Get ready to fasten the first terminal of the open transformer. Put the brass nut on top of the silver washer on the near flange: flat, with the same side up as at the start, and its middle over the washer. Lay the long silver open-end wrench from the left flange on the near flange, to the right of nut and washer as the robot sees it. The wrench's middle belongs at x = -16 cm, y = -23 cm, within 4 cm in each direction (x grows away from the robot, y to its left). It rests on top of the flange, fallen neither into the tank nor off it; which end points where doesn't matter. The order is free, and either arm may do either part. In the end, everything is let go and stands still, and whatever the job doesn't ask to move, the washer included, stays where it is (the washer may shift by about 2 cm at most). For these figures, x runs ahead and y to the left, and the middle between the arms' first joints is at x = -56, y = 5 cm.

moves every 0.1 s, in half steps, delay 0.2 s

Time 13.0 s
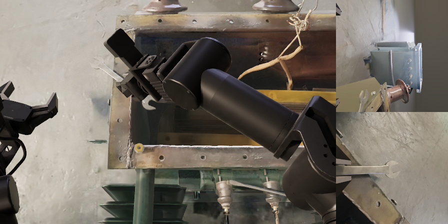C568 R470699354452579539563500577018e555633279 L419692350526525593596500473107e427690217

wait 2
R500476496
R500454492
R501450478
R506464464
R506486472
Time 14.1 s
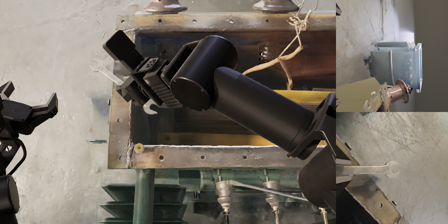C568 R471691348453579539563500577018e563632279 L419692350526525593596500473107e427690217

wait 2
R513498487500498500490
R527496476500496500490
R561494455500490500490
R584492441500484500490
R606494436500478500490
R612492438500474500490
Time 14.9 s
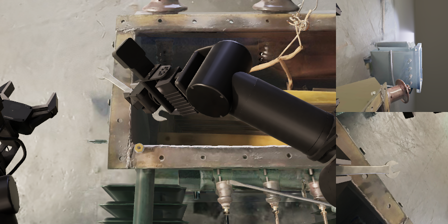C568 R481690339450579535557500582018e575632277 L419692350526525593596500473107e427690217

R619494443500472500490
R619492447502470500490e614486440
R623496451502468498490e606488432
R621498451500468498490
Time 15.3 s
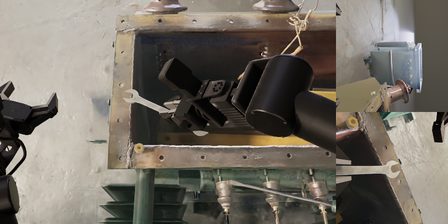C568 R503688327443579524539500592018e599629268 L419692350526525593596500473107e427690217

R625500455500470498490
R627500457500472500490
R628502461500474500490
R628506463500478498490
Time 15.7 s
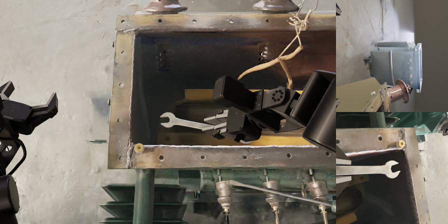C568 R527688317439578509515500599018e616626253 L419692350526525593596500473107e427690217

R628508465500482498490
R628510467500486498490
R626518471
R620526471e528506433
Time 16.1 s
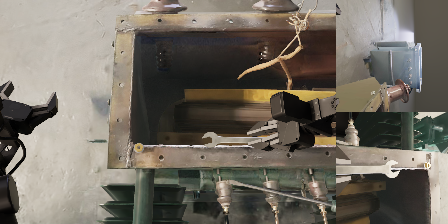C568 R552688310438579500500499600018e627624238 L419692350526525593596500473107e427690217

R591534479e517510453
R561538485
R529536490
R516530493
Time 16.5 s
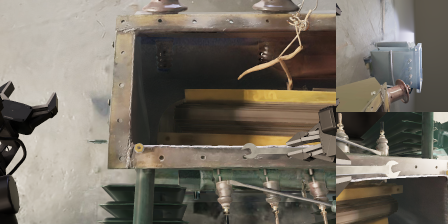C568 R570693306439579500500499600018e631624229 L419692350526525593596500473107e427690217

R506522496
R502516498
R498510498
R498506498
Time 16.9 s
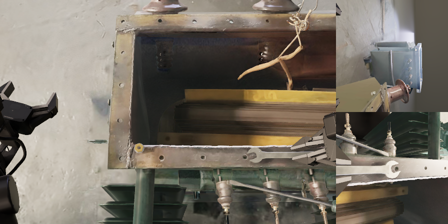C568 R572697305439579500500500600018e631625228 L419692350526525593596500473107e427690217

R498504500
hold
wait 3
R500502498500500500540
R500500498500500500540
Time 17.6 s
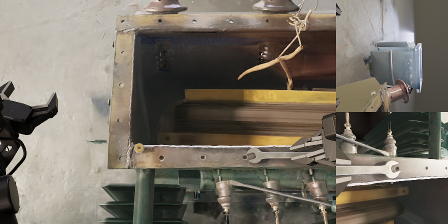C568 R572698305439579500500500600018e631626228 L419692350526525593596500473107e427690217

R500500498500500500540
R502500498500500500524
R504484498500500500510
R504466498
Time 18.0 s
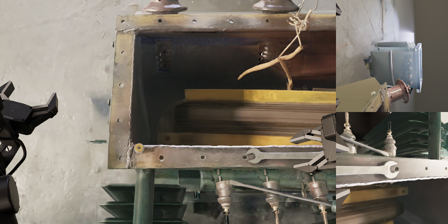C568 R571698305439579500500499600061e631625228 L419692350526525593596500473107e427690217

R514434503
R522414503
R526424505
R522444505
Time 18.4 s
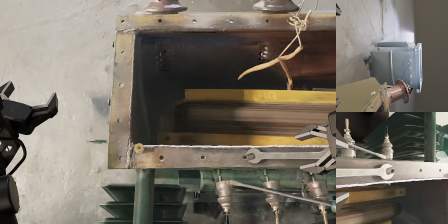C568 R573688304439579499499501600064e632623226 L419692350526525593596500473107e427690217

R512472503
R506488502
hold
hold
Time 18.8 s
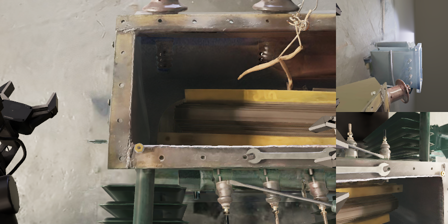C568 R576681305439579500500499600064e632621224 L419692350526525593596500473107e427690217

hold
hold
hold
hold
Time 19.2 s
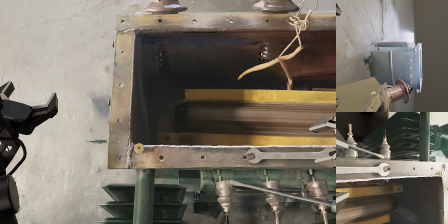C568 R576681305439579500500500600064e633621224 L419692350526525593596500473107e427690217

hold
hold
hold
hold
